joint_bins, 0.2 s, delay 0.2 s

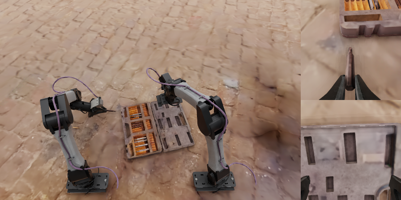R joints 27 123 98 -51 5 15, 427 -111 86, 26 2 -97, 19 -98 3, 90. L joints 16 130 85 -55 53 103, 399 285 48, 13 -80 -59, -99 -15 -1, 11. Camera -121 0 933, 56 0 -83, -1 -100 0

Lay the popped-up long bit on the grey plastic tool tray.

128 128 130 126 128 128 255 128 132 126 134 129 128 18
